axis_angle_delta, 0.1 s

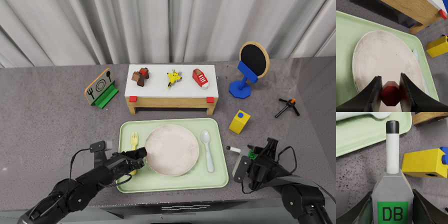R 235 -259 92, 71 13 -69, 69 -28 66, 38. L 232 83 114, 62 -60 -51, -18 -74 65, 18. Camera 4 -2 722, 53 0 -85, -2 -100 -1

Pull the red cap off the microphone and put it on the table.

right position: -0.5 -3.2 -0.3; rotation: -0.32 0.39 -0.87 7.8; gripper: 0.0
left position: 0.7 3.1 -1.7; rotation: 0.97 0.20 0.15 8.2; gripper: 0.0
